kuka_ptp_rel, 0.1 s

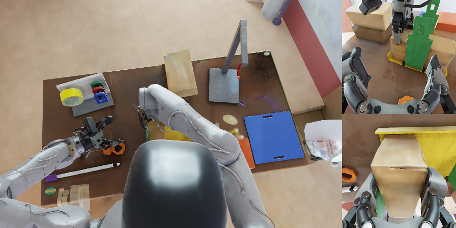R joints -2 -105 -15 -38 18 45 68, 460 87 108, 1 0 -100, 14 -99 0, 75. L joints 55 -19 -15 -89 48 -23 48, 384 234 171, 53 -84 -6, -85 -53 0, 99. Camera 74 -3 1224, 35 2 -93, 10 -99 1

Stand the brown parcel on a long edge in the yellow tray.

R: PTP_REL {A1 0.06, A2 -0.05, A3 0.11, A4 0.01, A5 0.06, A6 0.01, A7 0.01}
R: GRIP(35.0)
L: GRIP(100.0)
